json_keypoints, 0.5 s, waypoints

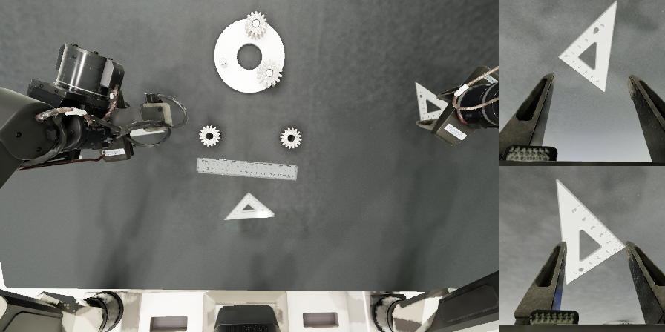R 409 -337 70, -1 0 -100, -86 52 1, 54. L 376 229 53, 0 1 -100, -99 -13 0, 66. Camera 380 -3 563, -16 1 -99, 1 -100 -1
{"right": {"points": [410.4, -336.6, 190.1, 440.8, -355.7, 69.8, 377.7, -317.5, 70.4]}, "left": {"points": [376.9, 227.4, 173.2, 333.5, 223.1, 53.4, 419.1, 234.1, 53.1]}}

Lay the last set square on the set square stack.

{"right": {"points": [409.5, -336.7, 193.0, 435.1, -352.2, 72.9, 383.1, -321.2, 73.1]}, "left": {"points": [381.1, 235.9, 171.4, 338.4, 230.6, 51.2, 424.7, 242.5, 51.5]}}
